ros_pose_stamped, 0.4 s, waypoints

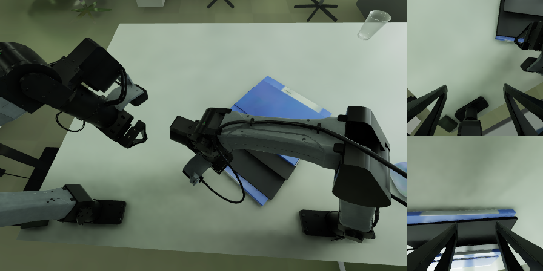R 176 -3 62, 14 -5 -99, 64 76 5, 65. L 194 223 217, 21 -15 -97, -54 -84 2, 98. Camera -31 5 618, 47 4 -88, 5 -100 -2
right_pose: {position: {x: 0.1762, y: -0.0029, z: 0.0621}, orientation: {x: 0.343, y: 0.936, z: 0.000, w: 0.077}}
right_gripper: {position: 0.0648}
left_pose: {position: {x: 0.1938, y: 0.2228, z: 0.2170}, orientation: {x: 0.951, y: -0.281, z: 0.122, w: 0.044}}
left_gripper: {position: 0.0982}

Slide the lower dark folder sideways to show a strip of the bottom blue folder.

right_pose: {position: {x: 0.1706, y: -0.0112, z: 0.0301}, orientation: {x: 0.354, y: 0.931, z: -0.026, w: 0.082}}
right_gripper: {position: 0.0638}
left_pose: {position: {x: 0.1946, y: 0.2223, z: 0.2168}, orientation: {x: 0.951, y: -0.280, z: 0.122, w: 0.043}}
